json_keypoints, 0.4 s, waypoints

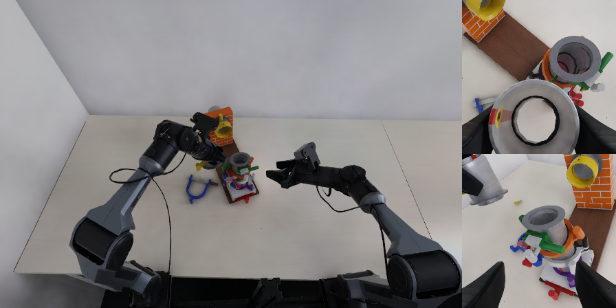R 302 -83 244, 40 80 -44, 72 -57 -39, 60. L 333 115 275, 37 -28 -88, -49 -87 7, 56. Camera -117 41 929, 57 2 -82, 3 -100 0
{"right": {"points": [253.9, -179.5, 296.7, 273.2, -60.3, 259.4, 330.8, -106.0, 228.3]}, "left": {"points": [288.5, 148.7, 380.7, 314.7, 81.9, 277.3, 351.7, 147.8, 271.9]}}

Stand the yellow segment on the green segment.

{"right": {"points": [253.9, -179.5, 296.7, 273.0, -60.1, 259.4, 331.0, -106.2, 228.2]}, "left": {"points": [321.9, 117.1, 385.2, 334.1, 40.5, 288.1, 381.9, 83.4, 281.7]}}
